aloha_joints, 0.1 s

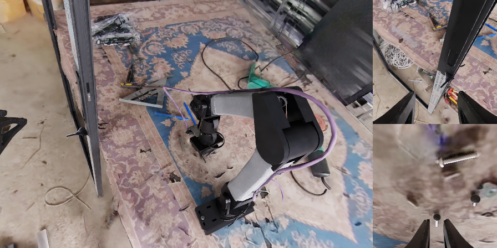R joints -2 100 48 -56 3 -9, 191 -266 24, -30 -3 -95, 12 -99 -1, 12. L joints 12 68 67 -49 42 38, 310 198 297, 60 -56 -57, -68 -74 2, 38. Camera 22 23 675, 40 -36 -84, -38 -90 20
[0.202, 1.183, 1.163, -0.859, 0.734, 0.661, 0.43, -0.044, 1.745, 0.838, -0.970, 0.044, -0.156, 0.13]

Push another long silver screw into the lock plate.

[0.202, 1.183, 1.163, -0.859, 0.734, 0.661, 0.42, -0.045, 1.765, 0.826, -0.934, 0.045, -0.166, 0.12]
